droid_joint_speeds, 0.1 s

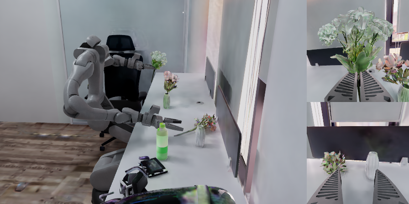R joints -96 -65 -31 -121 51 8 -36, 587 -235 101, 97 11 -21, 11 -99 1, 99. L joints 136 -2 -67 -157 -40 35 -24, 353 508 289, 96 17 -21, 15 -98 -13, 5. Camera 590 -1761 809, -10 93 -34, 99 11 0

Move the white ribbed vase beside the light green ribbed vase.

[0.02, 0.10, 0.05, 0.21, 0.04, 0.08, -0.07, 0.17, 0.00, 0.00, 0.00, 0.00, 0.00, 0.00, 0.00, 1.00]
